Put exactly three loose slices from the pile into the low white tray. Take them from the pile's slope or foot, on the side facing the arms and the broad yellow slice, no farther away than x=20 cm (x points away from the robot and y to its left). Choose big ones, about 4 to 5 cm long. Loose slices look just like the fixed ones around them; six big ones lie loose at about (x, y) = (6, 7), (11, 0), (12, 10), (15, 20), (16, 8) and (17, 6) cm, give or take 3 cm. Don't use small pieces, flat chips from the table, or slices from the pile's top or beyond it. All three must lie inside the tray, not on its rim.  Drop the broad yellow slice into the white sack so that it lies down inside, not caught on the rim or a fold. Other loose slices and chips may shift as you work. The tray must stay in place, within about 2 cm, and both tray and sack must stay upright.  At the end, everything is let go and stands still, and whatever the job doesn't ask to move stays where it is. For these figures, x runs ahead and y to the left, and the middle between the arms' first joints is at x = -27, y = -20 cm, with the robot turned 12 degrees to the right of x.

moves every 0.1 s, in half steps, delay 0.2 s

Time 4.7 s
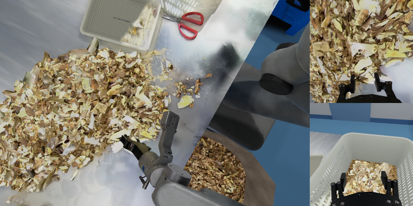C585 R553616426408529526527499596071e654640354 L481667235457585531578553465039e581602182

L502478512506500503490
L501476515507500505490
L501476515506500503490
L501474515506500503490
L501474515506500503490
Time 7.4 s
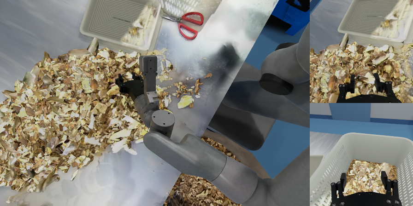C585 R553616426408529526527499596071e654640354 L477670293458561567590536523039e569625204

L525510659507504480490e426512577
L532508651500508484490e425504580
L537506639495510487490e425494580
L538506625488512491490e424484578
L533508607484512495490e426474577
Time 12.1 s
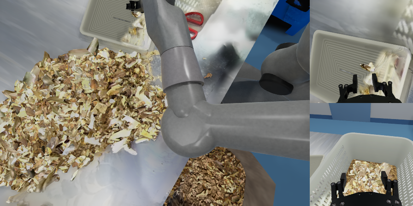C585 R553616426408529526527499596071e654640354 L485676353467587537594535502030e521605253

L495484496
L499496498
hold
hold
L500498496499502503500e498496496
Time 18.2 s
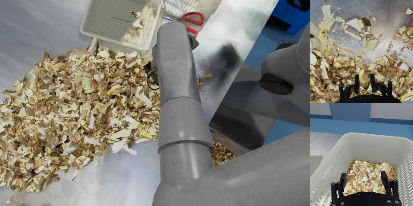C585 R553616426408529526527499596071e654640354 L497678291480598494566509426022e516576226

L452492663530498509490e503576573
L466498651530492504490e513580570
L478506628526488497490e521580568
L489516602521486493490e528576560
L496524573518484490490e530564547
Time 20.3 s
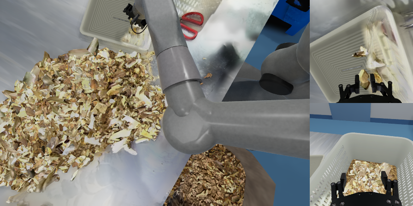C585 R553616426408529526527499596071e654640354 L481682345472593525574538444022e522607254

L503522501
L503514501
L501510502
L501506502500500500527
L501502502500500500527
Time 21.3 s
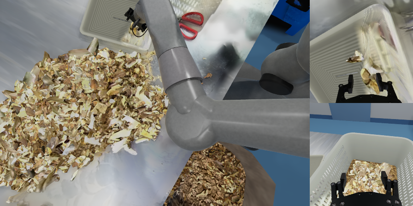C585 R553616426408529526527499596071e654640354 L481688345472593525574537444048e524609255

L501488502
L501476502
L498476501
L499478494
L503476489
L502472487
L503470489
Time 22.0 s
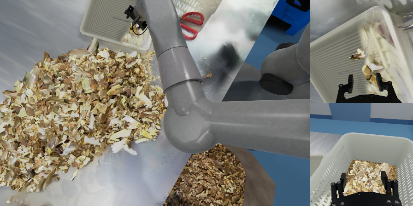C585 R553616426408529526527499596071e654640354 L482683345472593525573537443048e522607254

L502470487
L503472489
L503472489
L502476492
L500486496
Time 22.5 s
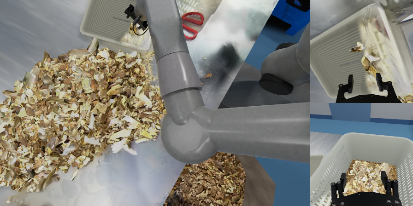C585 R553616426408529526527499596071e654640354 L483677342472593525573537443048e521605250

L499494498
hold
hold
L498498492e499496494
L490496473499498503500e494488476
L482494446498496505500e490474456
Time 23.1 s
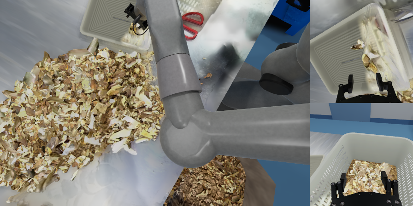C585 R553616426408529526527499596071e654640354 L483674341472593525573537443048e520603247

L480492417497496506500e488462432
L482494391493494508500e492452413
L494498367491490505500e499444402
L510502347491488500500e511436390
L526504334491484496500e524434385
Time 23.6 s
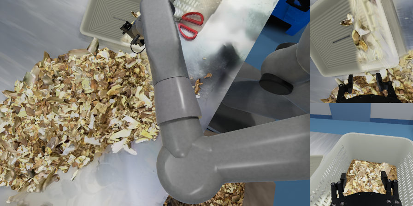C585 R553616426408529526527499596071e654640354 L480673321468592521575539446048e519595232

L548506328491480491500e539436388
L569506333492476489500e553440392
L586506348493474488500e563448402
L596504371497474486500e569458413
L598500396498474483500e567466427
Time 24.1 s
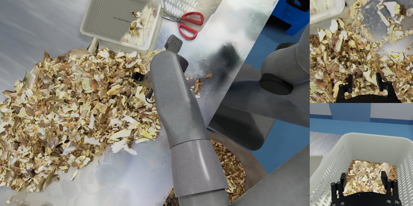C585 R553616426408529526527499596071e654640354 L492675279472596509586529458048e527579204

L589498424500476484500e561474444
L569496451501484490500e549482460
L542498473502490495500e531490477
L518498490e511496492
hold
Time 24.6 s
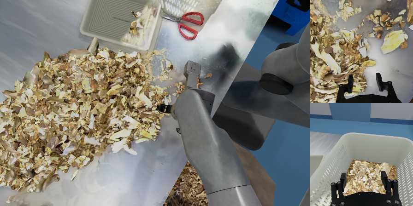C585 R553616426408529526527499596071e654640354 L514675258483598504595518476048e541572189

hold
hold
hold
L500514500500502504500
L500524500502504508500
L506532499502506508500
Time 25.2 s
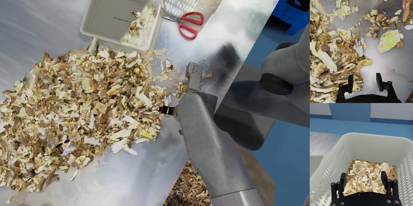C585 R553616426408529526527499596071e654640354 L514675258482598505595519477048e543572188

L504532498502506508500
L505522497
L503520496500502504500
L500526500501504511500
L505532497502506508500
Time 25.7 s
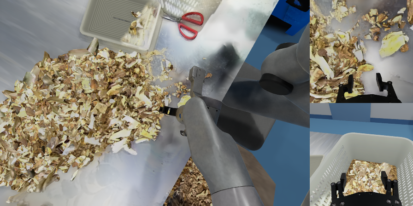C585 R553616426408529526527499596071e654640354 L514681258475597508593526474048e542573189

L507532496501506506500
L503522496501502506500
L502518499
L497518499
L497516499
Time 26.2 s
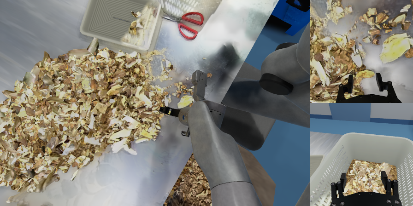C585 R553616426408529526527499596071e654640354 L514687258468594511590534471048e540575190

L500512500
L500508500
L500506500
L499504498499500498460
L499502498499500498460
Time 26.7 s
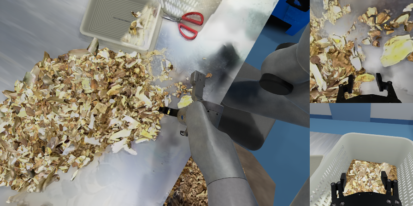C585 R553616426408529526527499596071e654640354 L513689258468594511590534471048e539576191

L498500501500500500460
L498500501500500500460
L498500501500500500460
L498494501
L498488501
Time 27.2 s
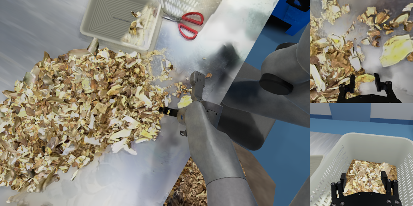C585 R553616426408529526527499596071e654640354 L514690258469595510590533471040e539576191

L498480501
L497472504
L497470506
L495470507
L496470505
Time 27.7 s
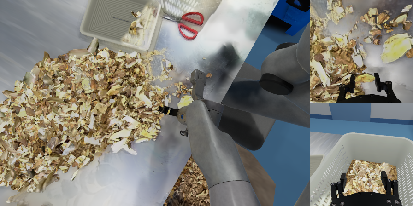C585 R553616426408529526527499596071e654640354 L514686258469595510590532471040e540574190

L496476505
L495476507
L493474513
L492472514
L492474514
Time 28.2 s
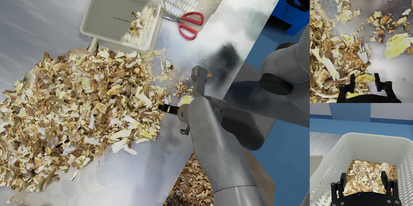C585 R553616426408529526527499596071e654640354 L513679260469595510590532471040e542573189

L492474514
L492472515
L495480512
L497492506
hold
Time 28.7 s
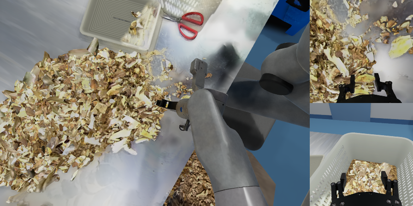C585 R553616426408529526527499596071e654640354 L511673263469595510590532471040e542572189

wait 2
L491500505499504503490e495502503
L468502520498508505490e479508516
L440506544499514507490e459516534
L417506573500520512490e444526551
L403504598500524512490e435536569
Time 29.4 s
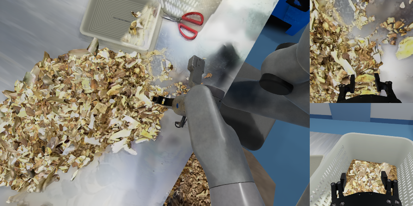C585 R553616426408529526527499596071e654640354 L506673267467594511588535467040e538574192

L404502625501526511490e434546584
L410500644503524510490e439558597
L429502655505522504490e451566606
L448504656505518502490e464572610
L468508647504512495490e479572612
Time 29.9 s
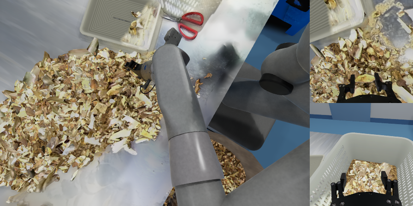C585 R553616426408529526527499596071e654640354 L482673297461590520574544449040e524585212

L491516630503506489490e494570606
L505522606502504487490e505564593
L517526582501502486490e512552576
L519524556502500487490e514540556
L514518531500500491490e511524533
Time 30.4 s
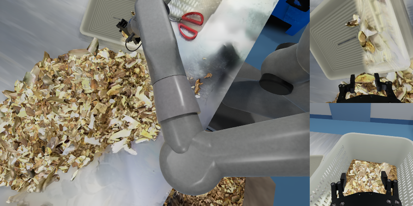C585 R553616426408529526527499596071e654640354 L476675330468591525572541444040e520601238

L507512510e505510513
L503504501
hold
hold
hold
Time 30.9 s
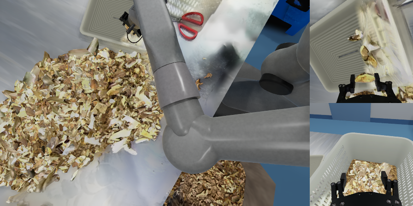C585 R553616426408529526527499596071e654640354 L478678336472593525574537444040e521606245

L501514497
L502526499
L500532500
L503530501
L502530499
L502522499
L502516499
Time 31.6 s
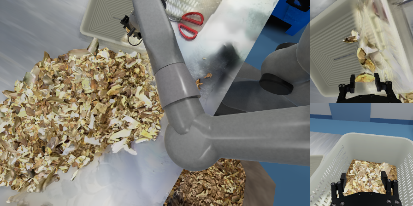C585 R553616426408529526527499596071e654640354 L478684335472593525574537444040e523608246

L501512502
L502508499500500500514
L502504499500500500513
L500502500500500500511
hold
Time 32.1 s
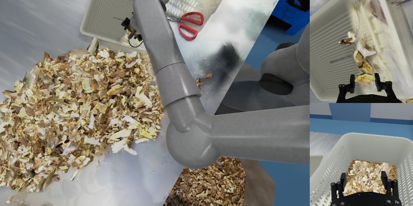C585 R553616426408529526527499596071e654640354 L478686335473593525574537444045e523609246

hold
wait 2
L500488500
L500476500
L498476501
L501476497
